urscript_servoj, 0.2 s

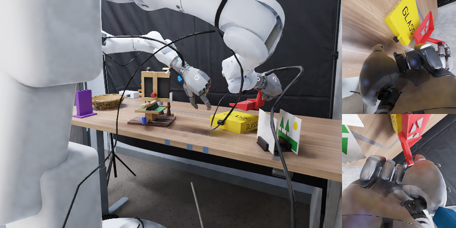R joints -80 -70 -3 -118 42 -20 -49, 568 -414 189, 76 39 -51, -41 91 8, 17, tips -44 -153 233, -41 -177 233, -20 -146 137, 1 -147 132, 19 -153 122. L joints -2 16 75 -89 87 -46 -6, 453 -198 112, 49 -11 -86, -18 -98 2, 46, tips -39 142 235, -37 197 235, -8 146 136, 12 148 131, 31 154 121. Camera -554 -615 336, 85 48 -23, 50 -87 1
servoj([-1.3974, -1.2243, -0.0484, -2.0535, 0.7382, -0.3517, -0.8522]) # right
rq_move(209) # right
set_thumb([-0.044, -0.153, 0.233]) # right
set_index([-0.041, -0.177, 0.233]) # right
set_middle([-0.020, -0.146, 0.137]) # right
set_ring([0.001, -0.147, 0.132]) # right
set_little([0.019, -0.153, 0.122]) # right
servoj([-0.0412, 0.2864, 1.3068, -1.5481, 1.5175, -0.8083, -0.0963]) # left
rq_move(132) # left
set_thumb([-0.039, 0.142, 0.235]) # left
set_index([-0.037, 0.197, 0.235]) # left
set_middle([-0.008, 0.146, 0.136]) # left
set_ring([0.012, 0.148, 0.131]) # left
set_little([0.031, 0.154, 0.121]) # left

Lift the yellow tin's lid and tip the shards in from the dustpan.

servoj([-1.5145, -1.1881, 0.0659, -2.0473, 0.7157, -0.3594, -0.8388]) # right
rq_move(255) # right
set_thumb([-0.044, -0.152, 0.233]) # right
set_index([-0.041, -0.176, 0.233]) # right
servoj([-0.0659, 0.1936, 1.3689, -1.3811, 1.6655, -0.7368, 0.1106]) # left
rq_move(125) # left
